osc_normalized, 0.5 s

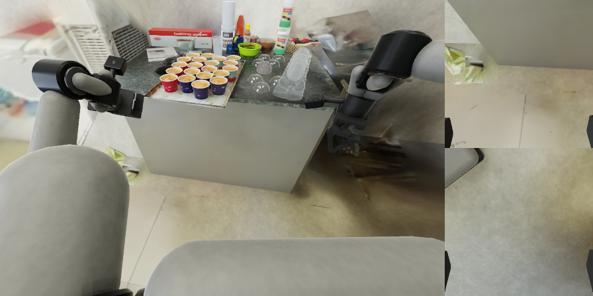R 428 -268 120, 1 0 -100, 84 -55 1, 89. L 546 342 151, 73 12 -67, -2 -98 -20, 89. Base. Camera 63 58 446, 71 -2 -70, -2 -100 1

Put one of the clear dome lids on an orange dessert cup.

[0.000, 0.000, 0.000, 0.000, 0.000, 0.000, -0.98, 0.000, 0.000, 0.000, 0.000, 0.000, 0.000, -0.98, 0.155, -0.021, 0.022]
